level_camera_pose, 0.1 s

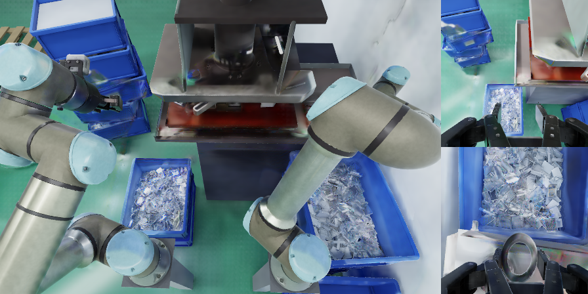R 571 880 634, 0 100 0, -100 0 -10, 52. L -327 528 465, 0 87 49, 100 0 -1, 52. Camera 837, -1 85 53, 100 2 0
R643720408500600500400500490052 L418632366500587549600500499052

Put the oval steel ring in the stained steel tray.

R638720427500600500400500501012 L418632366500587549600501499052
